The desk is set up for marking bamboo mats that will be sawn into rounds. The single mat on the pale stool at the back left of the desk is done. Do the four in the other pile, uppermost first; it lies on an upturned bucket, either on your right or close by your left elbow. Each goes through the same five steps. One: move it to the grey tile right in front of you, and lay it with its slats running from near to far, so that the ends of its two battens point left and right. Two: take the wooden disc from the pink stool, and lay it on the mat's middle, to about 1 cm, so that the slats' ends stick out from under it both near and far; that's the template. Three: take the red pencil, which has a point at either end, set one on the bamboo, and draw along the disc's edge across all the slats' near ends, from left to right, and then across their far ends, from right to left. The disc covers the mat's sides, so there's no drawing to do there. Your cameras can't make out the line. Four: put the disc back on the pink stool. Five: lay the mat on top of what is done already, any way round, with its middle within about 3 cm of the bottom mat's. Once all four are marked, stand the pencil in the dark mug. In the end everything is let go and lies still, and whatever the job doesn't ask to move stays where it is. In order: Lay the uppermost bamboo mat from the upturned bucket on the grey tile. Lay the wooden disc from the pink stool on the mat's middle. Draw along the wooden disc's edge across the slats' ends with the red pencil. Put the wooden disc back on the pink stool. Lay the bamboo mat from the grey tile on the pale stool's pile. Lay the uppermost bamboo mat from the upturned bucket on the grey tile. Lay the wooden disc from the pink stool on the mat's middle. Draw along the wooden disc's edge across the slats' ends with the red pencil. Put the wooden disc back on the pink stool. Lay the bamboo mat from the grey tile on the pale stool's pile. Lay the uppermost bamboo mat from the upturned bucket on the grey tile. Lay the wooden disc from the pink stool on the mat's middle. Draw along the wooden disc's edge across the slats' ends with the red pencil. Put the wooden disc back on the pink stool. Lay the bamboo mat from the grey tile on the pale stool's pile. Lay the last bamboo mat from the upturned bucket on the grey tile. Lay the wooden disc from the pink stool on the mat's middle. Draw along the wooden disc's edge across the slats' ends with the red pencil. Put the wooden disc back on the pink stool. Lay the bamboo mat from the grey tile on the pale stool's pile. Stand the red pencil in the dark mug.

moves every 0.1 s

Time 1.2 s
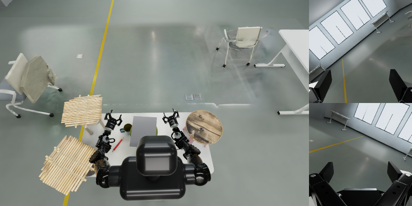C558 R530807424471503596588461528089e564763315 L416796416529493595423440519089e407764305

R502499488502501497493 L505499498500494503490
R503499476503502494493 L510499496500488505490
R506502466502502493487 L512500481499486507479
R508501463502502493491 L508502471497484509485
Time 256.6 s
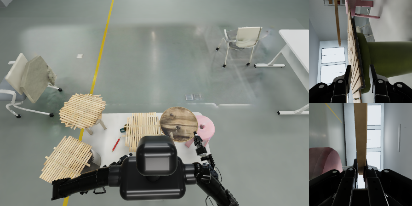C558 R579781362477496597503400497011e599747248 L458789321573520565515402513032e376730262

R535506490499511501490
R535506491499510500490
R536504492500510500490
R536504492500510500490e482509491
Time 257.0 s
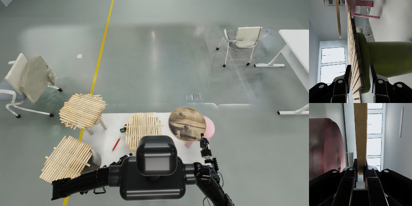C558 R595783359493497600503400497011e594748243 L458789321573520565515402513032e376730262

R537506493499510499490e479512491
R536508492499511500490
R535508493499510500490
R536506494499510500490
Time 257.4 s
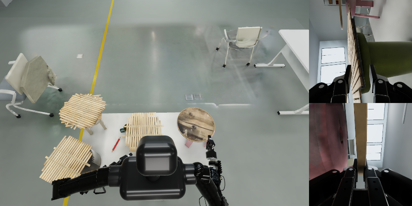C558 R610786356508498600503400498011e589751241 L458789321573520565515402513032e376730262

R536505495499509499490e489511502
R536506495498509498490e487513503
R526515496499507499490
R517522498499505499490
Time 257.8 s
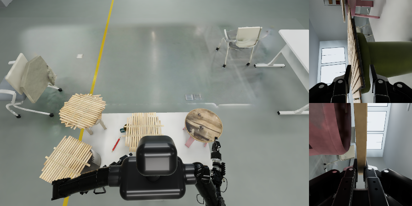C558 R623790353519500598500400500011e585755243 L458789321573520565515402513032e376730262

R507520501
R502515502e490514510
R500509502500500500522e491510506
R500506500500500501522
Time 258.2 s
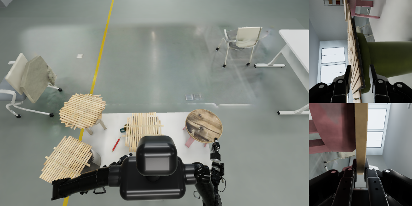C558 R624795354520499598500400499013e583759246 L458789321573520565515402513032e376730262

R500503500499500500518
R500503500
R500503500
R501504499
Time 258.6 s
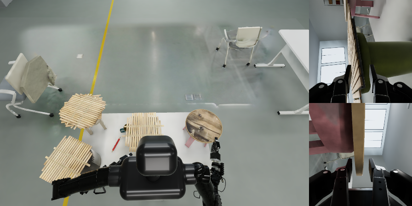C558 R624795354520499598500400499031e583759246 L458789321573520565515402513032e376730262

R501503499
R503501494
R506501489
R507500488
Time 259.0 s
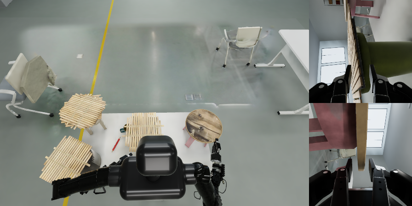C558 R625795352520500598500400500031e583758245 L458789321573520565515402513032e376730262

R506500491e492503499
R505499493499499500500e490504498
R503501493498500502500
R503499494
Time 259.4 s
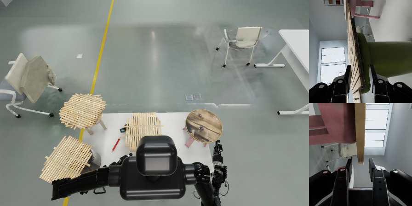C558 R627795349520501598500400501031e581758244 L458789321573520565515402513032e376730262

R503499493497500501500
R503499494497500501500
R502498496e493502497
R501499498e493504500
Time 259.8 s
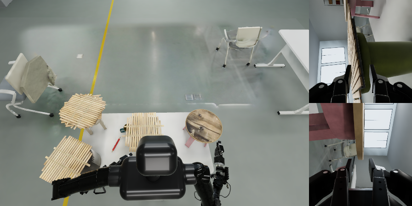C558 R629795346520505598501400505031e580757242 L458789321573520565515402513032e376730262

hold
R499500501
R499499502
R499499502
hold
